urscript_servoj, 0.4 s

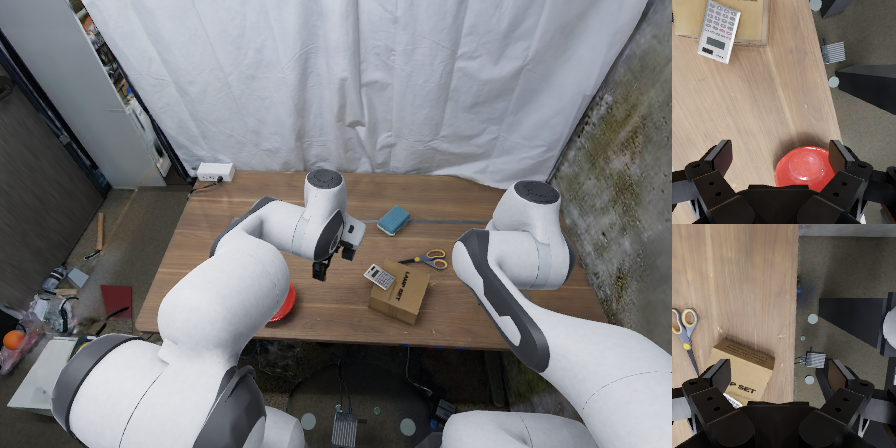R joints -1 -41 0 -153 -1 113 45, 334 -258 319, 2 -1 -100, -100 1 -2, 85. L joints -10 -18 -10 -143 -2 126 45, 412 107 266, 3 1 -100, -95 31 -2, 85. Camera -95 50 1081, 62 4 -78, 4 -100 -2
servoj([-0.0104, -0.7161, -0.0055, -2.6702, -0.0193, 1.9697, 0.7924]) # right
rq_move(0) # right
servoj([-0.1716, -0.3132, -0.1762, -2.4948, -0.0354, 2.2052, 0.7862]) # left
rq_move(0) # left

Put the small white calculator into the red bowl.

servoj([-0.2066, -0.0547, -0.2377, -2.3172, -0.0165, 2.2616, 0.7733]) # left
